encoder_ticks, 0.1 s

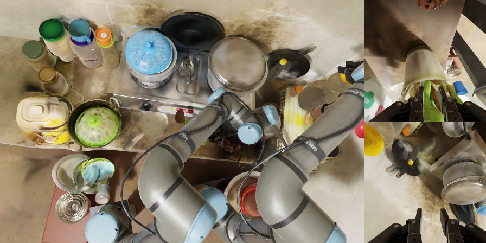R joints -149 -100 -68 -90 132 103, 343 -684 500, 63 21 -75, -37 93 -5, 33. L joints -146 -123 -80 -101 114 44, 278 -261 123, 4 64 -77, -96 25 16, 27. Camera 76 9 1203, 25 -16 -96, -21 -97 11
355,912,1275,1024,3546,3219,33,382,654,1137,895,3348,2552,27

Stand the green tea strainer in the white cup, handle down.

355,912,1275,1024,3546,3219,32,358,617,1226,834,3335,2530,26
